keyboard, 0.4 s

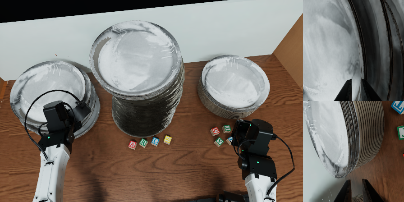R 330 712 269, 18 61 77, -14 79 -60, 14. L -359 711 313, -31 69 66, 53 70 -48, 12. Camera 912, -2 89 46, 100 2 0

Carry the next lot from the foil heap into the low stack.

R> a3 r2 s7 i1 x1 L> a1 f1 x1
